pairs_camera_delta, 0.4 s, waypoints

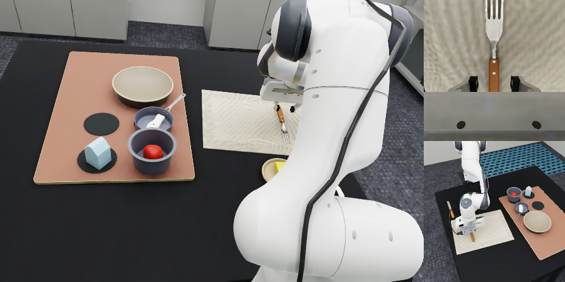R 254 -114 1145, -15 71 68, -99 -8 -13, 44. Camera 727, 15 -71 -69

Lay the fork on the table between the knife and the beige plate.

position x=-5 y=+25 z=+26 rotation rx=+0.0 ry=+0.1 rz=+0.4 grip=-13
